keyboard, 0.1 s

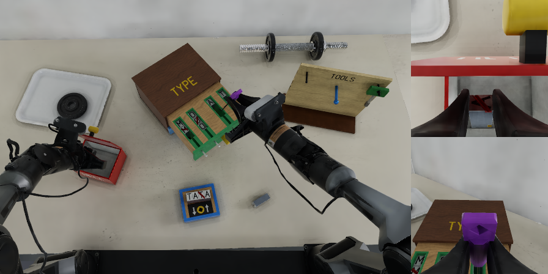R 73 629 356, -61 24 76, 78 0 63, 16. L -314 781 276, 11 90 42, 96 1 -28, 22. Camera 865, 0 92 38, 100 -1 0

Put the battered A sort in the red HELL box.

R> x16 L> f4 x11
